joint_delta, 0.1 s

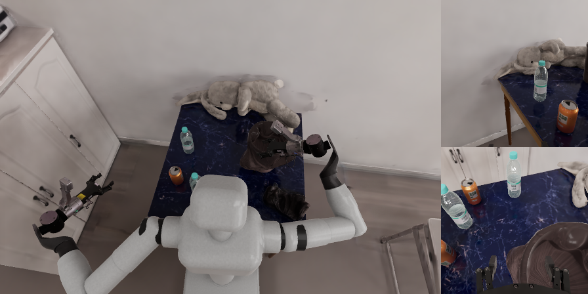R joints 33 64 -16 -108 41 47 61, 427 -174 288, 31 76 -58, 92 -39 -2, 71. L joints 65 44 -69 -89 -57 2 -71, 256 546 236, 85 -44 -28, -46 -89 -1, 71. Camera -195 -17 1263, 54 3 -84, 5 -100 -1

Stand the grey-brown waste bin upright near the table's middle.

R558523439513503505496500
